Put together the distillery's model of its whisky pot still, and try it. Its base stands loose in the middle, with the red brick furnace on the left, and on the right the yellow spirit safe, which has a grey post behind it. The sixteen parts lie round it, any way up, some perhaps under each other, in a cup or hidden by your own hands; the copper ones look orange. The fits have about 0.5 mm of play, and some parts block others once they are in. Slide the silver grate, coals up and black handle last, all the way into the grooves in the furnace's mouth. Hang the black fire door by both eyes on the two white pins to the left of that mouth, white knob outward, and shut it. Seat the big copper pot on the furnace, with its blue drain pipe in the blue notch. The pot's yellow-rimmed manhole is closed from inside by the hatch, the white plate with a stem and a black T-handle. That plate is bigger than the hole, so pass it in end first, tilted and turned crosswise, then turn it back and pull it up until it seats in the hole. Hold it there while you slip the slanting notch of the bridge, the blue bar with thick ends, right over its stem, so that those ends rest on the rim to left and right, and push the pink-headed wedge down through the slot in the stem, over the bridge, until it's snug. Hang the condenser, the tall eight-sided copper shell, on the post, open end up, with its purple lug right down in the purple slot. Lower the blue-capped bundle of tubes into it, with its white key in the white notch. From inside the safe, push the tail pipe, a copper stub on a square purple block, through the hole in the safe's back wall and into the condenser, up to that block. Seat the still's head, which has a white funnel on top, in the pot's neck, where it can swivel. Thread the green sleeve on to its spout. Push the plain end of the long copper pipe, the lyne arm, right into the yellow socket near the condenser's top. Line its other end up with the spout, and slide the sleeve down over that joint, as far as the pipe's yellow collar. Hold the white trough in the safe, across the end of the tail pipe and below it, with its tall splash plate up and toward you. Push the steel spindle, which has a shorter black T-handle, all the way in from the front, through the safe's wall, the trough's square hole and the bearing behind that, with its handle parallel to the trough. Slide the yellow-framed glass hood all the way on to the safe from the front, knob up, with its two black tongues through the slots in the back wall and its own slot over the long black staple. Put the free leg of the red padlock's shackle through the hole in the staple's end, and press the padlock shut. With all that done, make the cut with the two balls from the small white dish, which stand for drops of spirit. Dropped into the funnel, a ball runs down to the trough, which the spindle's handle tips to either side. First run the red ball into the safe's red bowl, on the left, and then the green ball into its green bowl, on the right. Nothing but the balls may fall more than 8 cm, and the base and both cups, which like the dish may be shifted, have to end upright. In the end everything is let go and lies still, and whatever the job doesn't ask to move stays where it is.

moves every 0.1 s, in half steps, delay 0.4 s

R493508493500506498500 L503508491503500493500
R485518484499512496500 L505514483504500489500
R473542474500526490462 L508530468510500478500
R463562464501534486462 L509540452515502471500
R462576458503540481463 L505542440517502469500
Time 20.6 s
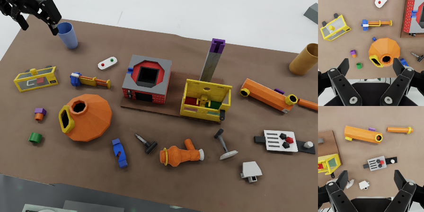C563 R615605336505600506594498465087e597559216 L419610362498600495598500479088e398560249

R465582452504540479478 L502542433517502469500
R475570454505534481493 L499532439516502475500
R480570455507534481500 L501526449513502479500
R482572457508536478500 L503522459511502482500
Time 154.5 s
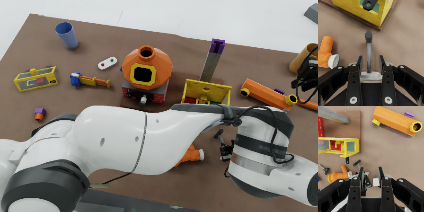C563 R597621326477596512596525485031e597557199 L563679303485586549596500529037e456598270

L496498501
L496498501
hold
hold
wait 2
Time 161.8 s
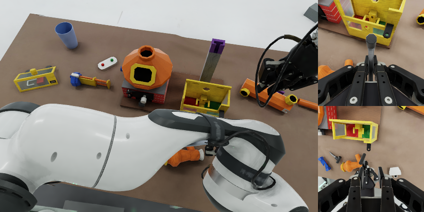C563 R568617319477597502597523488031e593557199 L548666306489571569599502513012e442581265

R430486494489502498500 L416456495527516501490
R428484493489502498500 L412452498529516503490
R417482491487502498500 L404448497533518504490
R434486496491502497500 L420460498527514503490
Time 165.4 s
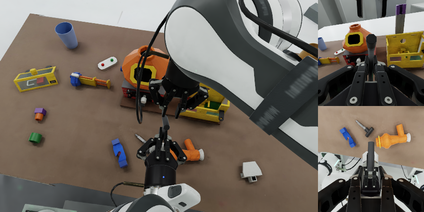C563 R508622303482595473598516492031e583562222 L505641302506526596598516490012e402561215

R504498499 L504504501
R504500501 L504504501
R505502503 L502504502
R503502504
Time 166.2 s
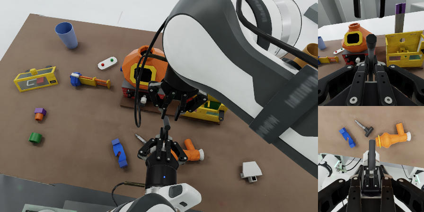C563 R508622302483595474598515490031e584561220 L506642302506527596598515490012e402561216

L498496500
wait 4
R497500494508500499500
R494500489513504496500
R492500477523508490500
R494500465530512484500
R496500458535514481500
R500500455539514479500
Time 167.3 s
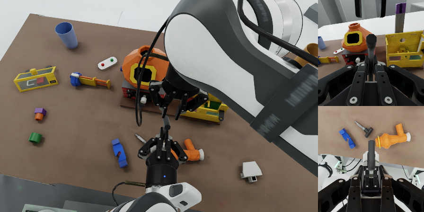C563 R508622303482595475598516490031e584561219 L506642302506527596598515490012e403561216

R502502455541516478500
R504502457541516478500
R503502461541516480500
R503500463541516480500
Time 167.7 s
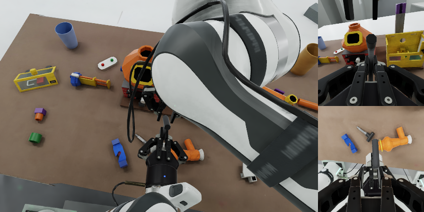C563 R505622300485598487598513487031e584559212 L506641302505527596598515490012e403561216

R504500465539516481500
R502498465539516481500
R500496465541516482500
R498494468541516482500
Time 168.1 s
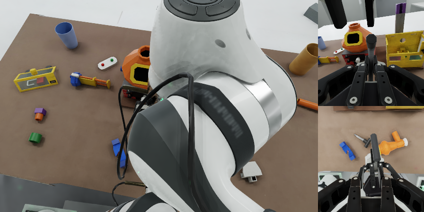C563 R503622294493600506598508481031e585558199 L506641302505527596598515490011e403561216

R502494477532510486500e512504453 Le500500500
R506492487521506492500e516502475 Le500500500
R508490499513504496500e519498494 Le500500500
R507490507508502499500e519496507 Le500500500
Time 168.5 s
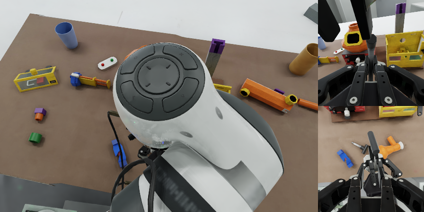C563 R502623289503597523597503475031e585558189 L506641302506527596598515490011e403561216

R505490507508502499500e519496513 Le500500500
R501492506506500499500e519496517 Le500500500
R494498501e516496519 Le500500500
R488502490511504496500
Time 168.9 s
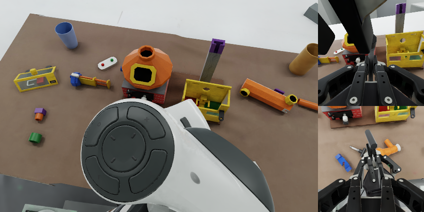C563 R502623286508595531596502472031e587558185 L506641302505527596598515490011e403561216

R489504494511504496500e506498509 Le500500500
R491504496508504497500e506498511 Le500500500
R496502499e509498515 Le500500500
R501500504e509498519 Le500500500
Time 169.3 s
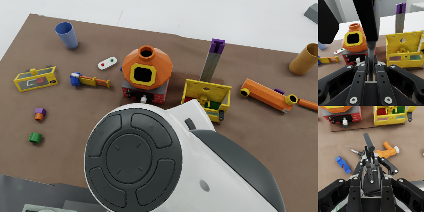C563 R503621286508593535596502471031e589558186 L506641302505527596598515490011e403561216

R501500506e508498521 Le500500500
R501502504e508498523 Le502500500
Re508498521 Le502500500
R496500491509504494500
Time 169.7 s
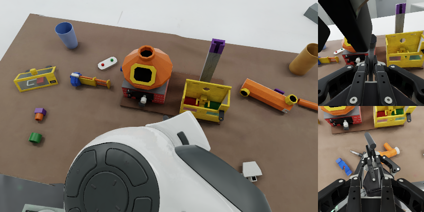C563 R502622285510592539595502470031e591558187 L506641302506527596598515490011e403561216

R498496488509504494500e505500507 Le502500500
R498496488507504495500e507500507 Le502500500
R503496491e510498508 Le502500500
R508496499e510498510 Le502500500
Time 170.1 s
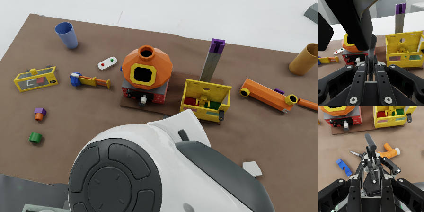C563 R502622286510592539595502470031e592557189 L506641302506527596598515490011e403561216

R508498501e510498512 Le502500500
R506498501e511498514 Le502500500
R504498497
hold
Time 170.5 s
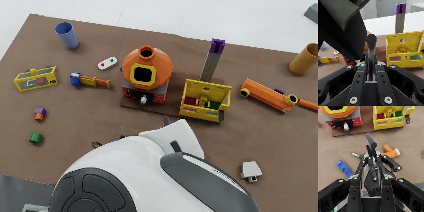C563 R501622284513590542595502468031e593557191 L505641302505527596598515490011e403561216

hold
hold
hold
hold
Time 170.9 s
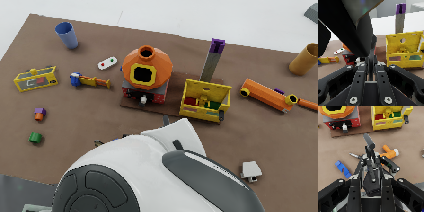C563 R502622284513590542595501468031e594557192 L506641302505527596598515490011e402561216

hold
hold
hold
hold
hold
